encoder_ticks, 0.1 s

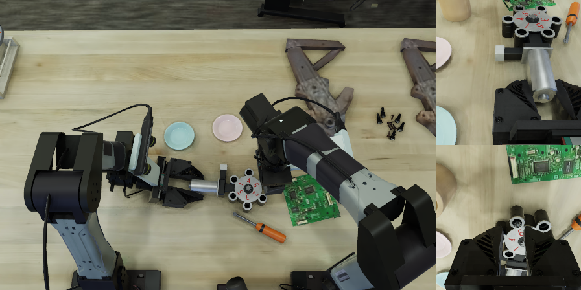R joints 31 94 68 -64 0 116, 244 -92 56, 0 1 -100, -99 -10 0, 27. L joints -1 114 42 -31 72 103, 230 65 15, -8 -95 -30, -100 8 1, 29. Camera -14 7 893, 38 1 -93, 1 -100 -1
2405,3115,2818,1325,2047,3364,27,2038,3346,2527,1699,2867,3217,29

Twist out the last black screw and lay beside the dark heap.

2403,3104,2806,1325,2046,3363,27,2038,3346,2527,1699,2867,3217,0
